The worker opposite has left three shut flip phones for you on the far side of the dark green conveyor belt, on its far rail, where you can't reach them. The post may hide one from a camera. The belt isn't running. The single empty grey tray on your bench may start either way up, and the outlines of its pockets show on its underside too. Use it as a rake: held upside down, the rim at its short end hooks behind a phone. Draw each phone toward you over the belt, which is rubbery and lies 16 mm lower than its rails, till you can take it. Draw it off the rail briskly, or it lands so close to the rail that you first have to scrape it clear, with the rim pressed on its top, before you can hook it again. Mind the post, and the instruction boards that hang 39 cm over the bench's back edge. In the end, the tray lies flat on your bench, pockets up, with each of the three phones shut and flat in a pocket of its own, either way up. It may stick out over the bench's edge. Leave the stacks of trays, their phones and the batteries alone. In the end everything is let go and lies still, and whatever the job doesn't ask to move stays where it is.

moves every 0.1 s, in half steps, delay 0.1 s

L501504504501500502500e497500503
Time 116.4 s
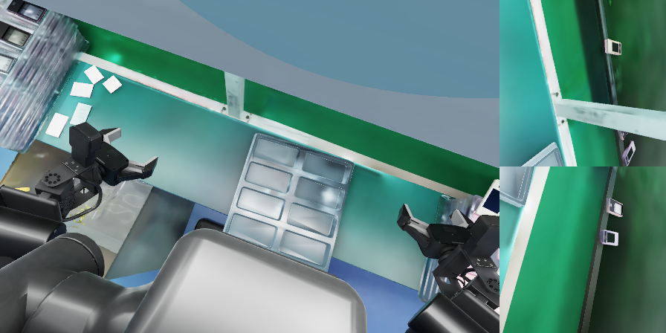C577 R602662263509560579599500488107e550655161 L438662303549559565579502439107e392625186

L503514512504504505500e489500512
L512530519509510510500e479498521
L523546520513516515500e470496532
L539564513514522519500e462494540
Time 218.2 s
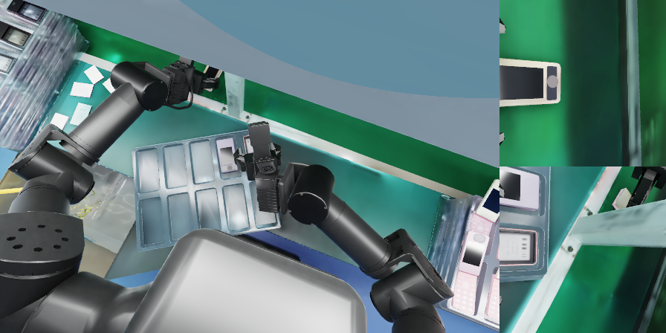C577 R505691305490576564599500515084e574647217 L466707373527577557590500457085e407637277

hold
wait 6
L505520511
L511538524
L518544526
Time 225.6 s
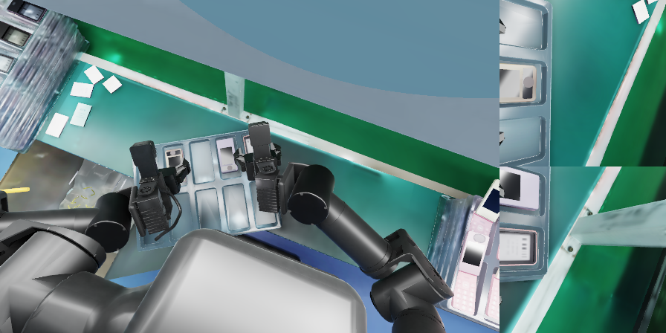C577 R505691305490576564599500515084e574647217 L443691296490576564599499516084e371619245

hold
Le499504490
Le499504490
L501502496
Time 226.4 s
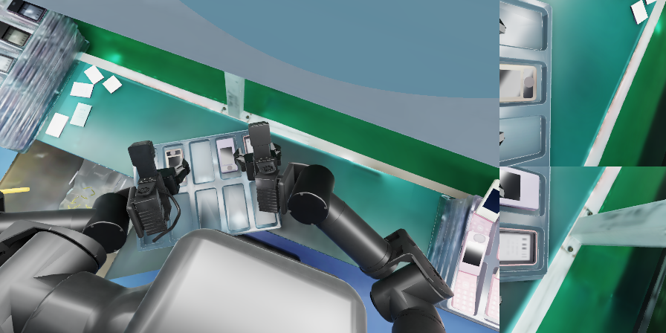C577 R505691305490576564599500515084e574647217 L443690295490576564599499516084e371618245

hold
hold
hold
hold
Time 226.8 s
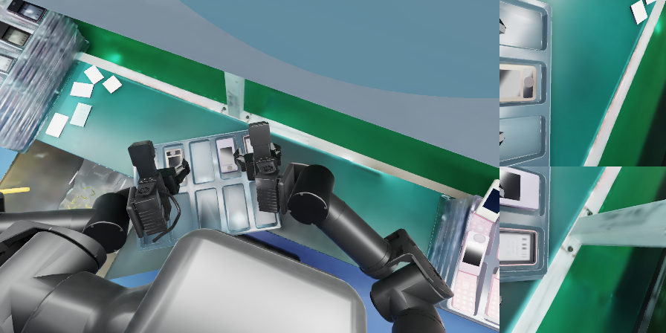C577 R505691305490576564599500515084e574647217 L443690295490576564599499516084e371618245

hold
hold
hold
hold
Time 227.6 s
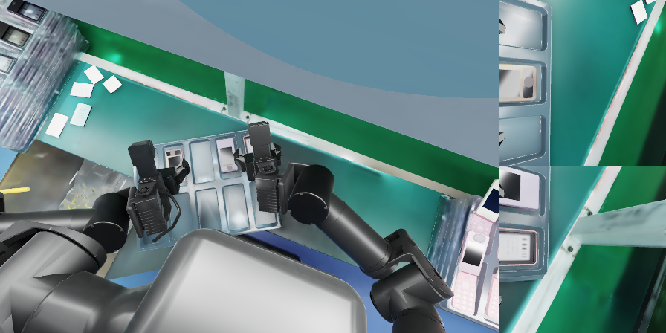C577 R505691305490576564599500515084e574647217 L443690295490576564599499516084e371618245

done
